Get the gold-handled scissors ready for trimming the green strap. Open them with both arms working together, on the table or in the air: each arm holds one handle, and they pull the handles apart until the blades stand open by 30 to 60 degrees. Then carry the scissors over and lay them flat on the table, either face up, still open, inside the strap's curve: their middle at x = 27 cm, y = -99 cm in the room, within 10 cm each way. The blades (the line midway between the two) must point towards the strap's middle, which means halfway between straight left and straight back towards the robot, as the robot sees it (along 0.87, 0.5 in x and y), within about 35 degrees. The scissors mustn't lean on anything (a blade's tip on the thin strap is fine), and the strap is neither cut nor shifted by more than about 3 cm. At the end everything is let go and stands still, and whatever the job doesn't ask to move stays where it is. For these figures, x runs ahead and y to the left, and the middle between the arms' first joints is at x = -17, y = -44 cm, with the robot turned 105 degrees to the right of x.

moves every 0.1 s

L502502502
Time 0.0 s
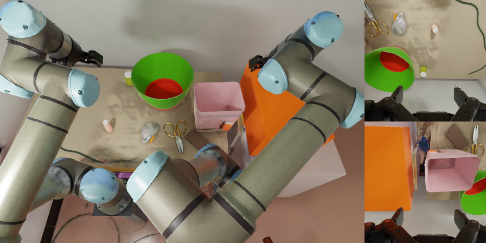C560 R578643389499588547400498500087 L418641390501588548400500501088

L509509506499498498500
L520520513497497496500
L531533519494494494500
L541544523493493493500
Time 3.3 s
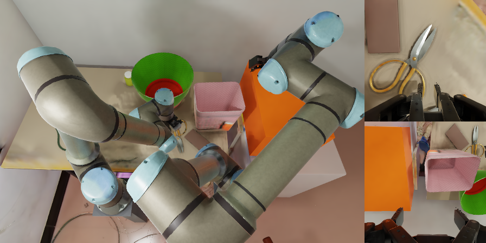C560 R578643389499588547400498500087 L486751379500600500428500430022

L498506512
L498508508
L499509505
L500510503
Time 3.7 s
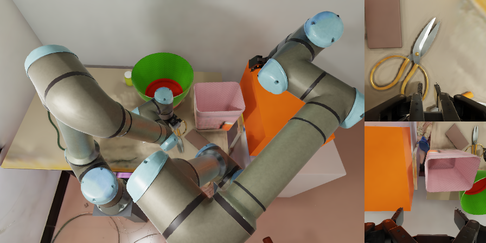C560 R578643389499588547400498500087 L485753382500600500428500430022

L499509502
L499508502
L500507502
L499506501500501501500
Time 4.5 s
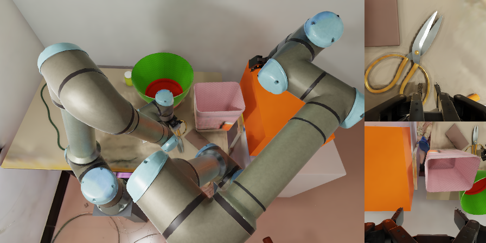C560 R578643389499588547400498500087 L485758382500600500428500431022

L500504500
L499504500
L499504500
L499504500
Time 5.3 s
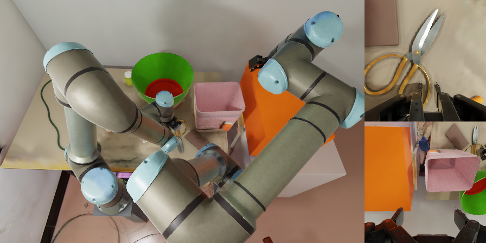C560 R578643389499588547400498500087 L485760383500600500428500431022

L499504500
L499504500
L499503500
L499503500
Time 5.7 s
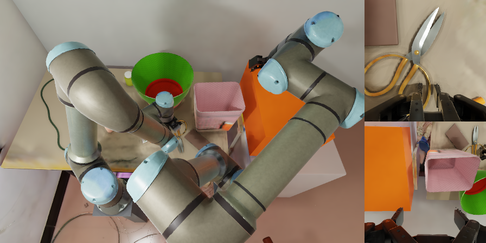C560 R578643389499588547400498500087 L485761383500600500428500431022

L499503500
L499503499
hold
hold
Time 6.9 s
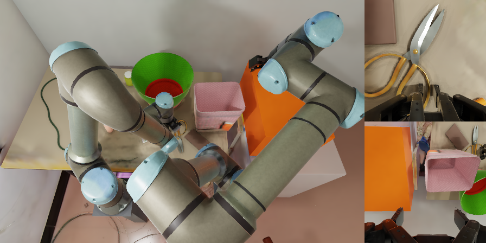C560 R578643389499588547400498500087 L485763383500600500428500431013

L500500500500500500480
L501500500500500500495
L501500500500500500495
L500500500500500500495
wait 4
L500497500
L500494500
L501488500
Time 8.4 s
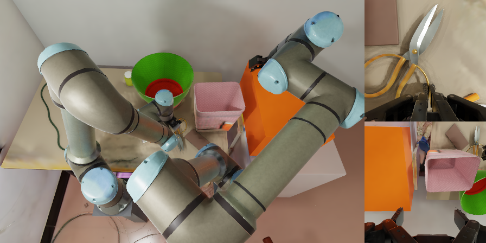C560 R578643389499588547400498500087 L485757382499600500428499431005

L501482500
L501488500
L501488501
L501487500
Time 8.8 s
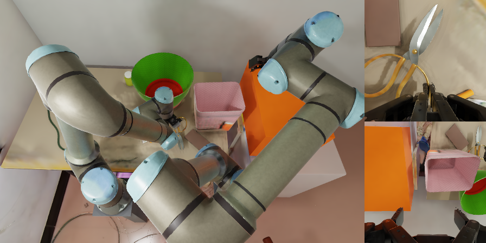C560 R578643389499588547400498500087 L485753382499600500428499431005

L501482500
L501488500
L501494501
hold
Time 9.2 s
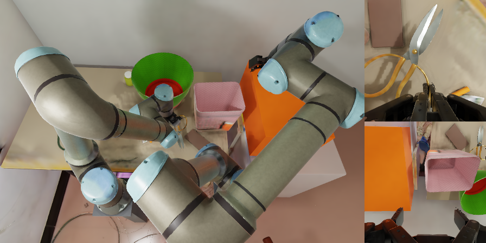C560 R578643389499588547400498500087 L485749382499600500428500431005

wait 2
L499497501
L492491504500503499495
L482482507500506500495
L471472510500509500495
L463465510500511500495
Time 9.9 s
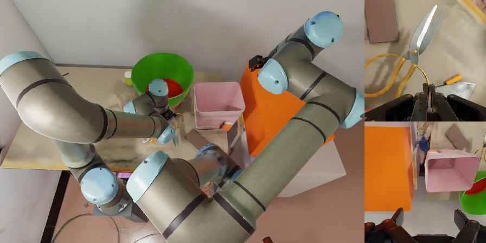C560 R578643389499588547400498500087 L478742385499600500422499437005

L455459510500512499495
L449456506500514499495
L445454502500515500495
L443455497500515500495
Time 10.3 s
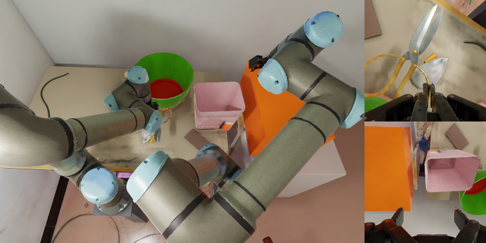C560 R578643389499588547400498500087 L459727386500600500413500451005

L444457492500515500495
L446461488501514500495
L452466485501513500495
L460472485500510500495
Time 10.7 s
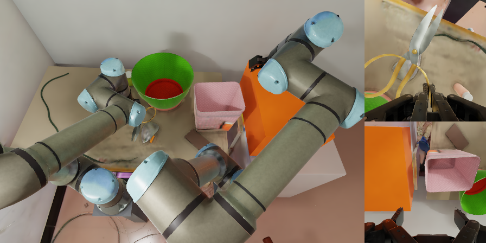C560 R578643389499588547400498500087 L441713381500600500406500467005

L470479487500508500495
L482487491500505499495
L492494496
L497499498
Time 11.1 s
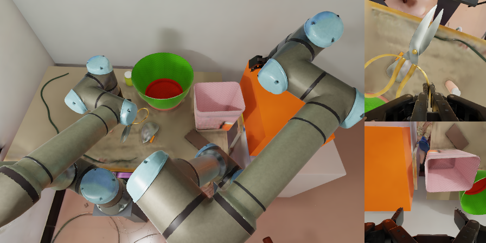C560 R578643389499588547400498500087 L434709378500600500404500473005

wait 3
R499501501
R494504505500500502500
R488508510500501504500
R480515516500502506500
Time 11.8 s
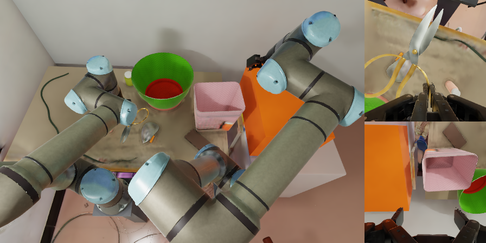C560 R576644392497588547400496500087 L434709378500600500404500473005

R472519520500502507500
R463524522499502509500
R456527523498502511500
R447531523497503512500
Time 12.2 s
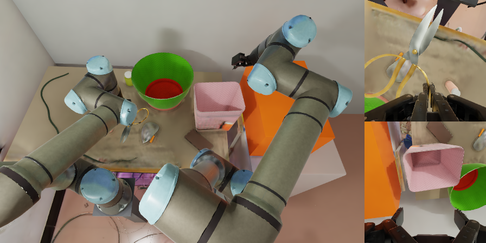C560 R562652399488588546401485503087 L434709378500600500404500473005

R439534522497503513500
R431537518496503513500
R425539513495504513500
R419541506493504513500
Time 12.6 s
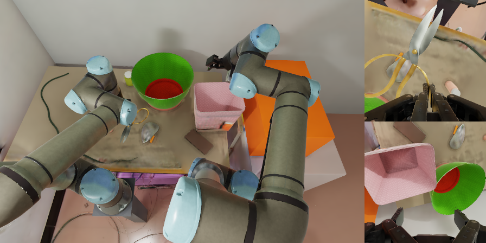C560 R537665405476587542405470509087 L434709378500600500404500473005

R416542498492504513500
R415542490491503513500
R415541482491503512500
R418540475490503511500
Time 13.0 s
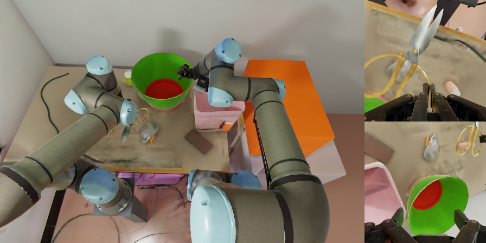C560 R507679400464587534411457517087 L434709378500600500404500473005

R422538469490503509500
R428536465490503508500
R436533462491503507500
R445530462491503506500
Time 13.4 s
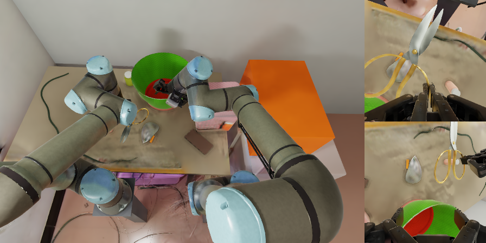C560 R482691387457587525417451526087 L434709378500600500404500473005

R455525464492502505500
R464521469493501504500
R474516475495501503500
R484511484496501501500
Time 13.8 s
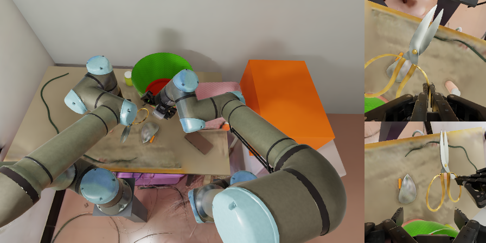C560 R470698377453586519419450531087 L434709378500600500404500473005

R493505492
R499502498
hold
hold
hold
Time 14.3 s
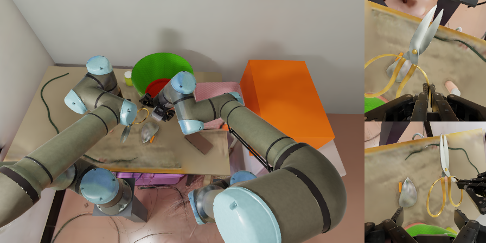C560 R469699375454587518419450532087 L434709378500600500404500473005

R497504501501500500460
R495510501501500500460
R493514502500500500460
R494517500499500500460
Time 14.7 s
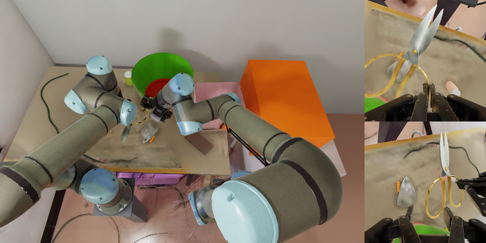C560 R467701376454587519419450532051 L434709378500600500404500473005

R494516501499500500469
R494515501500500500477
R496511500499500500490
R496511499
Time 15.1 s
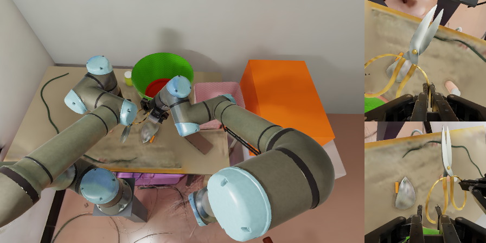C560 R465705377453587519420450532024 L434709378500600500404500473005

R496511500
R497509500
R498508499
R498508499
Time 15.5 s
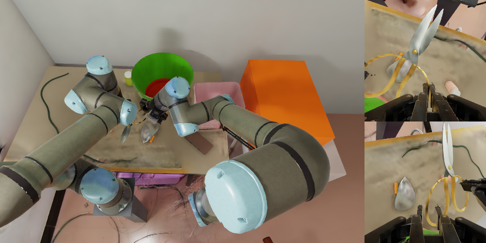C560 R464708378453586518420450532024 L434709378500600500404500473005

R498509499
R498508499
R500505498500500500476
R500504498500500500476
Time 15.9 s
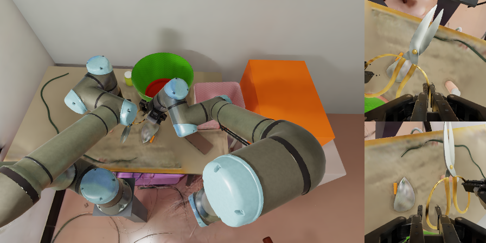C560 R463709378453586519420450532016 L434709378500600500404500473005

R501502498500500500477
R501501498500500500493
R501502498500500500493
R501502498500500500493
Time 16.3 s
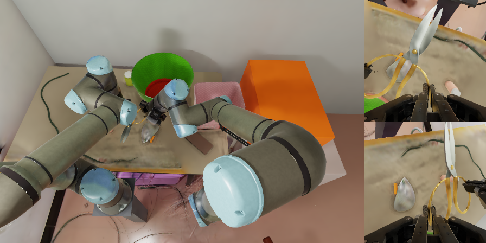C560 R463710378453586519420450532007 L434709378500600500404500473005

R500501499
R500501499
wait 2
R501500498500502499494 L499500500500497501495
R502500497500505499494 L498500499500495501495
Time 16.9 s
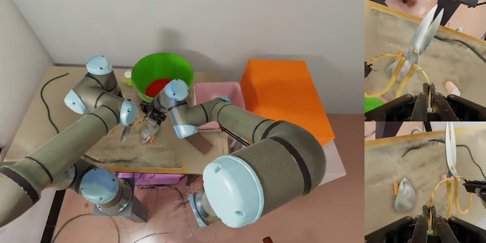C560 R464710377454587519420450533007 L434709378500600500404500471005

R503500495500507500494 L497500498500492500495
R503499494500508500494 L496500497500492500495
R503499494500508500494 L496500496500492500495
R502499496500506500494 L497500498500495500495
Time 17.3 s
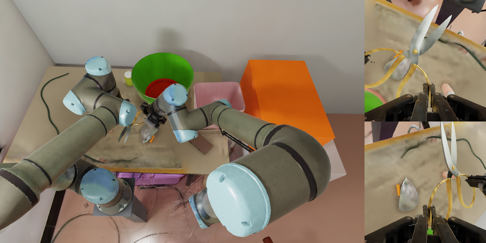C560 R465710375456587523423451541007 L433709377499600500407500462005

R502499497500505500494 L498500498500495500495
R501499497501505500494 L498500498499495500495
R502499496501506500494 L498500497499494500495
R501499496501505500494 L498500497499495500495
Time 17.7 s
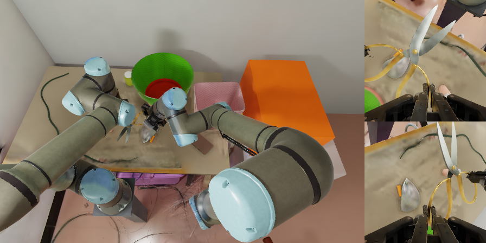C560 R466710374458587526426450545007 L432709376499600499410499456005

R502498497500504500494 L499499498500496500495
R501498497500504500494 L499500498500496500495
R501499497500504500494 L499500498500496500495
R500499497501503500494 L498500498500496500495
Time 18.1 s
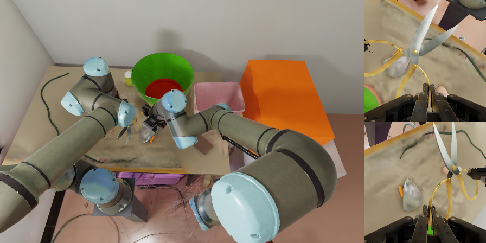C560 R466710373460587528428451549007 L431709375499600499412499452005

R500499498501503500494 L498500498500496500495
R500499498500503500494 L499500498500497500495
R500499497500503500494 L499500498500497500495
R500498497500503500494 L499500498500497500495
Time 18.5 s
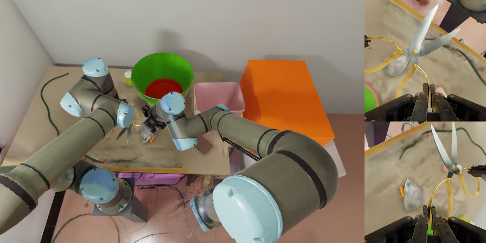C560 R467710372461587530430451552006 L431709375499600499414499448005

R500498498 L499500499500497500495
R500498498500503500494 L499500499500497500495
R500499498501503501494 L499500498500497500495
R500499497501504500494 L498500498500496500495
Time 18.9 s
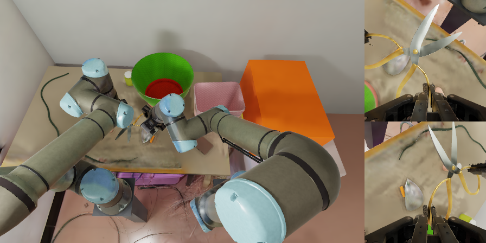C560 R467710371462587532432451554006 L430709374499600499416499445005

R500499498501503500494 L499500498500496500495
R500498499
R500498500
hold
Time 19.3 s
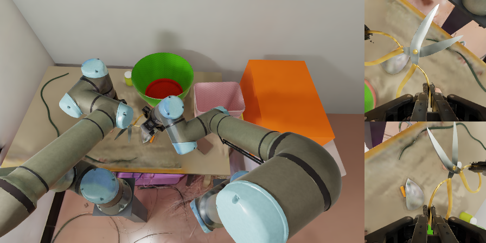C560 R467710371463587533433451556006 L430709374499600500418499443005

hold
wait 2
R499499500500500501518
R499499500500500501518
R499499500500500501518
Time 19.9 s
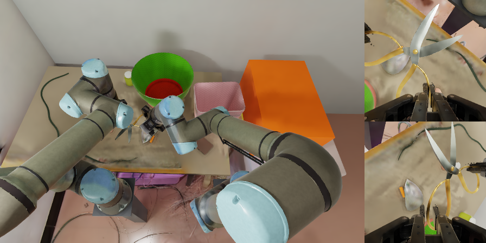C560 R467710371462587533433450555020 L430709374499600499418499443005

R501500500500500500508
hold
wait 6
R502495498
R504490496
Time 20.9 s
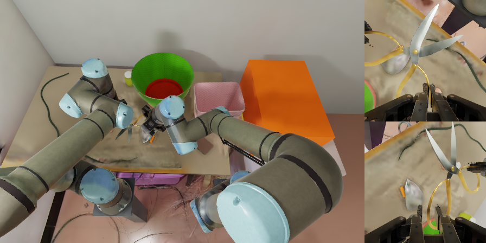C560 R467709370462587533433450556024 L430709374499600499418499443005

R506485495
R505487496
R504487496500500500540
R504486497500500500540
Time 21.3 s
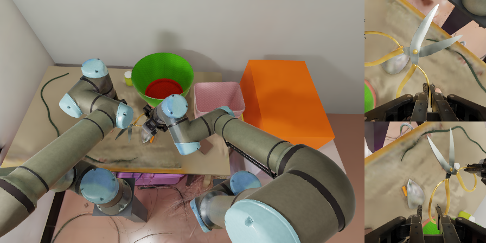C560 R470705368463587532433451556031 L430709374499600499418499443005

R505483496501500500540
R503486499501500500540
R503486498501500500537
R504486498500500500525
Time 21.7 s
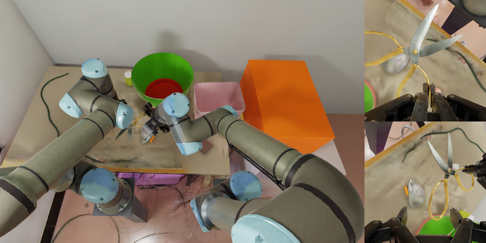C560 R471701366463587532433451556081 L430709374499600499418499443005

R505481497501500501512
R503485499
R501490500
R499495502
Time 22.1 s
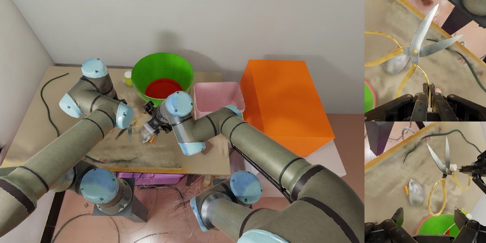C560 R473698365463587532433451556087 L430709374499600499418499443005

R499496502
R499496502
R499497502
R499497502
R499498502
R499498501
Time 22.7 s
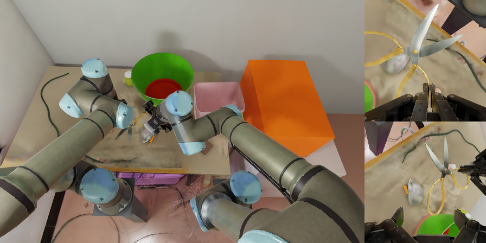C560 R473697366462587533433450556087 L430709374499600499418499443005

hold
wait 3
L499500502
L497500507500502500495
L493500515500504500495
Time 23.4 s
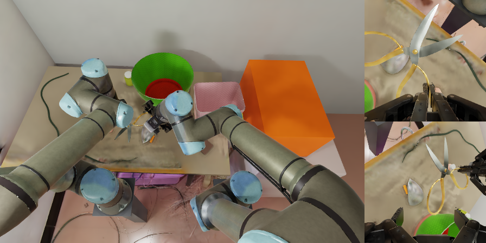C560 R473697366462587533433450556087 L429709375499600499417499444005

L489500524500506500495
L484502532500507500495
L478504539500509500495
L471508544500510500495
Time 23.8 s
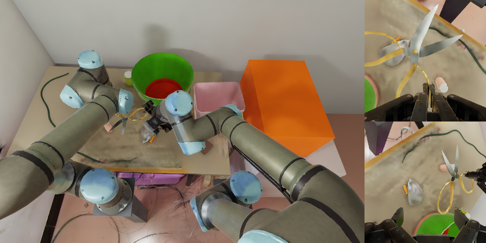C560 R473697366462587533433450556087 L423710386499600499412499452005

L464511547500511500495
L457516549500512500495
L449521549500513500495
L442526547500513500495
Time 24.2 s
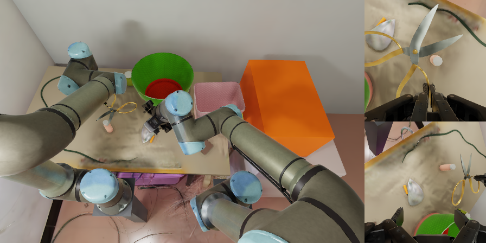C560 R473697366462587533433450556087 L406716403499600499406499466005

L436531543500512500495
L432534539500512500495
L428538533500512500495
L428540526500512500495
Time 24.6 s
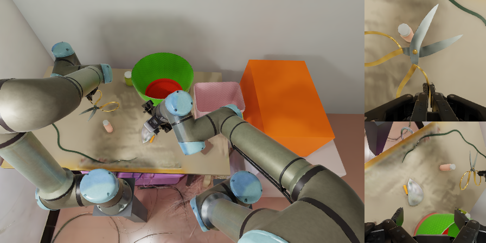C560 R473697366462587533433450556087 L381729415499600499402499480005

L430541519500511500495
L436539513500510500495
L443535508500508500495
L452530504500507500495
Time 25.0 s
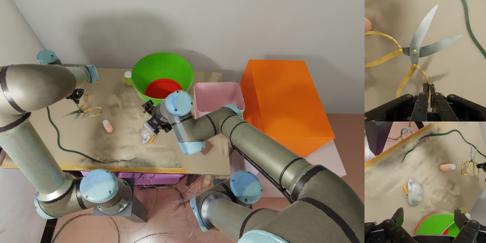C560 R473697366462587533433450556087 L359742419499600499400499492005

L464523501500505500495
L477515500500504500495
L490507500
L497502501
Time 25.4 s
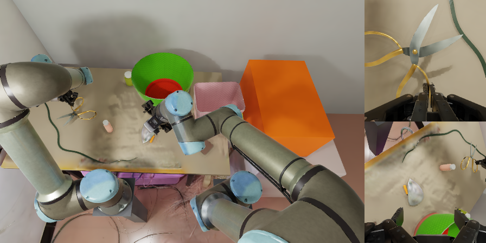C560 R473697366462587533433450556087 L351747418499600499400499496005

hold
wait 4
L500506501
L500511501
L500515500
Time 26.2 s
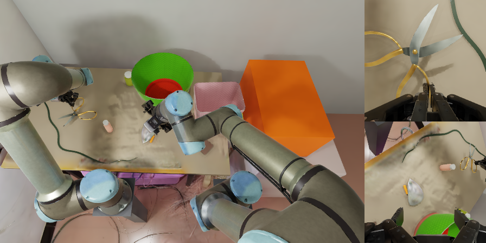C560 R473697366462587533433450556087 L351749419499600500400499496005

L500513499
L500513498
L500512499
L500511498
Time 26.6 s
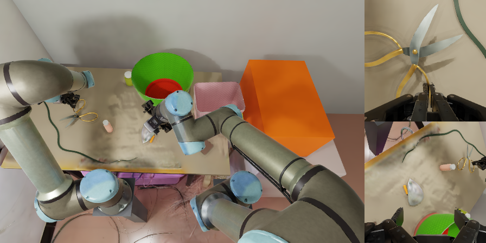C560 R473697366462587533433450556087 L351753419499600500400499496005

L500510499
L501509498
L501508498
L501506498
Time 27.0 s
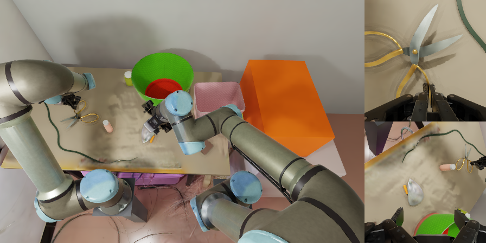C560 R473697366462587533433450556087 L351756419499600500400499496005

L500506499
L500506499
L500506499
L500505499
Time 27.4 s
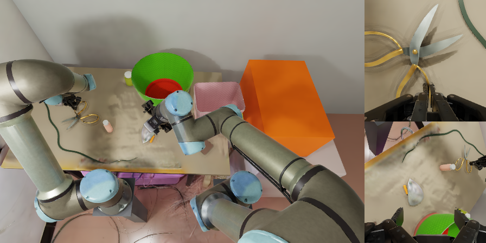C560 R473697366462587533433450556087 L351758419499600500400499496005

L500505499
L500505498
L501504498
L501504498
